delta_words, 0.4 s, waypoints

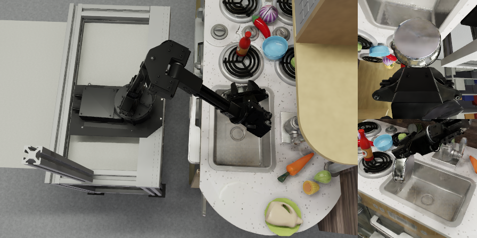R 167 825 317, -12 58 81, -99 2 -16, 35. Camera 1019, 0 96 27, 100 0 0

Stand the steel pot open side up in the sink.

R right 18 down 62 near 23 tipaway 14 cw 11 tipleft 2 close 5
